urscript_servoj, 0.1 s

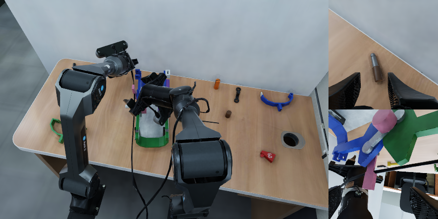R joints 13 84 -45 79 37 65, 312 70 164, 43 72 -55, -90 40 -18, 90. L joints -6 116 -74 54 34 -85, 486 214 60, 51 40 -76, 62 -78 1, 37. Camera -178 -117 807, 56 11 -82, 20 -98 1
servoj([0.2299, 1.4733, -0.7825, 1.3785, 0.6385, 1.1305]) # right
rq_move(3) # right
servoj([-0.1126, 2.0178, -1.2948, 0.9430, 0.5901, -1.4792]) # left
rq_move(153) # left

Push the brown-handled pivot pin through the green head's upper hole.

rq_move(2) # right
servoj([-0.1057, 2.0356, -1.2878, 0.9680, 0.5713, -1.5016]) # left
rq_move(151) # left
